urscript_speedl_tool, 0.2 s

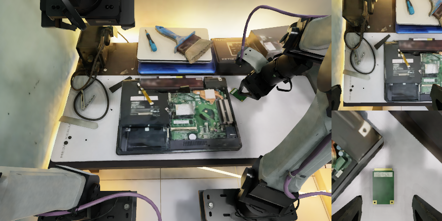R 250 512 412, -29 91 30, 71 -1 71, 52. L -117 253 347, -1 89 46, 100 0 3, 90. Camera 563, 1 84 54, 100 -1 0

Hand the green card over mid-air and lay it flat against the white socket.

speedl(in_tool([-0.001, 0.000, 0.032, 0.00, 0.00, 0.00]), a=5) # right
rq_move(107) # right
speedl(in_tool([0.000, 0.000, 0.000, 0.00, 0.00, 0.00]), a=5) # left
rq_move(0) # left
